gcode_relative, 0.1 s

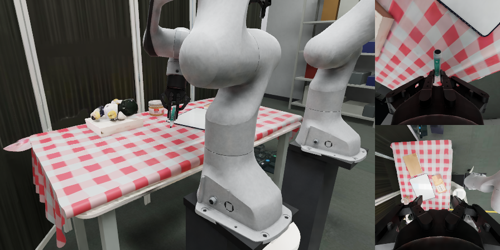R 340 -260 469, 4 -1 -100, -100 2 -4, 85. L 414 105 97, -14 28 -95, -66 -74 -12, 14. Camera -323 641 378, 72 -60 -33, -64 -77 0

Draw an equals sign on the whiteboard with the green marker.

T2 G91 G1 X6.0 Y-9.5 Z2.3 A-1.1 B-2.7 C2.7 S0.8
